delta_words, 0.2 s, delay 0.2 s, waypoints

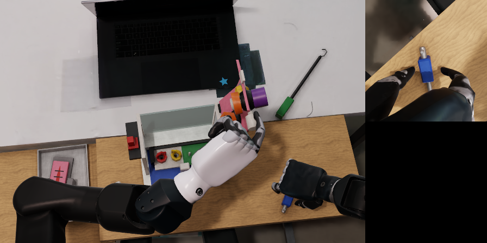R 246 1090 248, -1 100 -8, -83 4 56, 39, tips 10 89 163, 11 149 178, -5 100 117, -19 108 113, -38 117 111. L 102 777 317, 21 28 94, 87 -49 -5, 41, tips 10 97 159, 11 161 162, 26 112 111, 34 109 111, 57 108 108. Camera 1117, 0 93 37, 100 0 0

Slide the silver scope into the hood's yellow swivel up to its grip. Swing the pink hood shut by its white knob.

R left 1 up 2 away 2 tipaway 1 close 3t500500500i500500500 L right 12 up 1 near 8 tipaway 9 ccw 8 tipleft 7 close 3t500500500i500500500
